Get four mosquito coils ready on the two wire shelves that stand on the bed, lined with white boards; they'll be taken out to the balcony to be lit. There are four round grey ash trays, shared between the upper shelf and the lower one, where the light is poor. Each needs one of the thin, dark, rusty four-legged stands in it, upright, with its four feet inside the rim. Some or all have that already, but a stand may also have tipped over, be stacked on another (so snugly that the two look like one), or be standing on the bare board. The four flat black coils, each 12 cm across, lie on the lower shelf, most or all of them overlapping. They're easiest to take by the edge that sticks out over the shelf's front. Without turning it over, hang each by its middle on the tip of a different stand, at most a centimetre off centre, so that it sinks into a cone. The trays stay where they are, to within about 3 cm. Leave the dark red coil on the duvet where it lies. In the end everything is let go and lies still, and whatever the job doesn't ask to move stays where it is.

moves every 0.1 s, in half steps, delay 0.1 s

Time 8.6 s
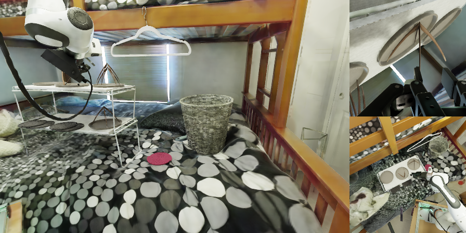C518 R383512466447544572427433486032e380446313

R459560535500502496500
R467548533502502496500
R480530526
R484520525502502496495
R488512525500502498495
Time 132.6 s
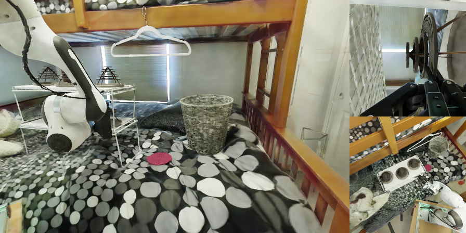C518 R409562460494504600498600496005e397454341

R496498500
hold
hold
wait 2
R500500498500500500520
R500500498500500500520
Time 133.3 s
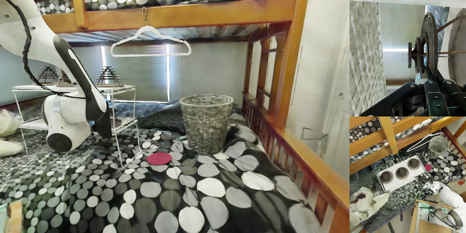C518 R409562460494504600498600496005e397454341

R500500498500500500519
R500500498500500500509
hold
hold
hold
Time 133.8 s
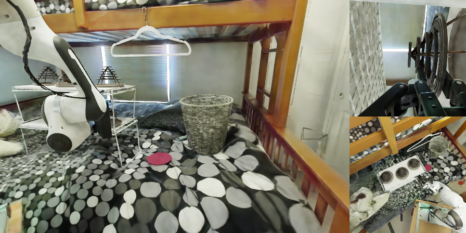C518 R409562460494504600498600496024e397454341

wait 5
R501496468
R503492440
R503482414500500500507
R505472398500500500507
R502466402500500502506
R500462408502500502532
